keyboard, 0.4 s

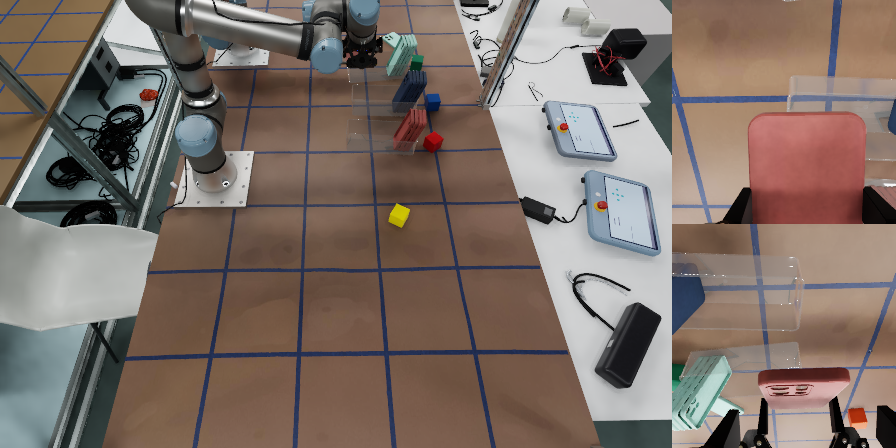R 63 734 1068, -1 82 57, -100 0 -2, 88. L 61 795 1153, 0 94 -34, 100 0 1, 72. Camera 1006, -1 87 50, 100 1 0

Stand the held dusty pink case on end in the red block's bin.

R> f23 w16 x4 L> x22
